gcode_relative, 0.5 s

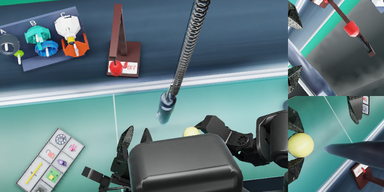R 228 -121 186, 35 46 -82, 80 -61 0, 54. L 275 38 201, 90 -43 5, -32 -56 76, 76. Camera 69 50 1217, 29 -3 -96, -11 -99 0

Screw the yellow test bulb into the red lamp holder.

T1 G91 G1 X0.0 Y0.0 Z0.0 A0.0 B0.0 C0.0 S40.1
T2 G91 G1 X-46.9 Y-55.7 Z-9.9 A-8.9 B0.6 C-5.8 S74.8
